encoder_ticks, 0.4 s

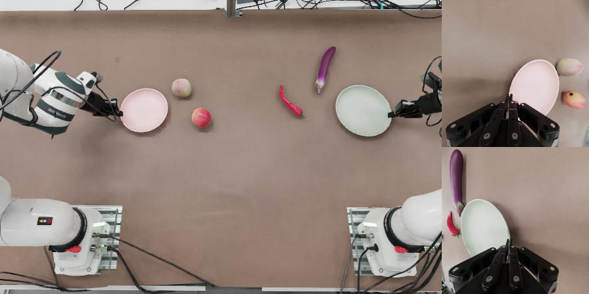R joints -5 21 -20 -137 54 134 -61, 429 -637 31, 10 49 -87, -16 -85 -50, 4. L joints 1 16 -2 -144 -60 150 44, 444 453 32, 8 -44 -90, 14 -88 45, 5. Camera -44 29 1042, 32 1 -95, 0 -100 -1
1992,2282,1819,495,2666,3567,1359,4,2054,2233,2025,410,1363,3755,2548,5

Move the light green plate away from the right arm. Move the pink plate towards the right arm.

2039,2175,1810,471,2584,3547,1487,0,2036,2086,2033,368,1489,3688,2385,0
